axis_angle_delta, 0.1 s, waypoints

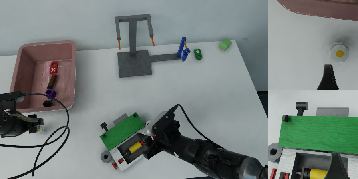R 241 -56 107, 52 54 -66, 61 -78 -16, 40. L 304 319 99, 21 1 -98, 5 -100 0, 47. Camera 95 1 703, 45 -5 -89, -12 -99 0

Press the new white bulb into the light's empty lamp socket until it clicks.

right position: 0.0 0.0 0.1; rotation: 0.43 0.59 -0.68 0.6; gripper: 4.0
left position: 0.1 0.1 -2.2; rotation: 0.05 -0.60 0.80 0.3; gripper: 4.8
